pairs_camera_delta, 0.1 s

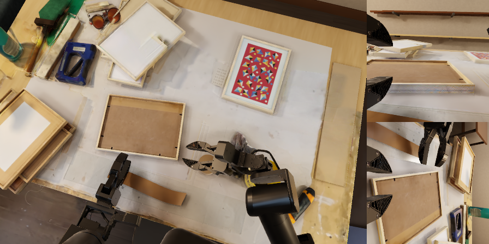R 17 106 886, -81 -7 59, 29 -92 28, 35. L -202 131 937, 30 -82 49, -1 51 86, 51. Camera 1007, 0 -30 -95

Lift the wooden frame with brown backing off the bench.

R: position x=-55 y=+8 z=+31 rotation rx=-0.9 ry=+0.9 rz=-6.7 grip=-5 | L: position x=+2 y=+7 z=+0 rotation rx=+1.1 ry=-0.7 rz=+0.8 grip=-3
